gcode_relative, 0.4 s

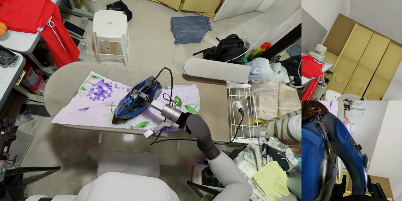R 427 18 123, 43 89 -13, -4 16 99, 41. L 245 483 139, 99 -2 15, -9 -87 49, 26. Camera 150 20 863, 33 -8 -94, 9 -99 12

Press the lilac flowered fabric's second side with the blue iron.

T1 G91 G1 X0.2 Y-7.1 Z41.4 A0.1 B0.3 C-0.8 S0.0
T2 G91 G1 X0.0 Y0.0 Z0.0 A0.0 B0.0 C0.0 S26.4
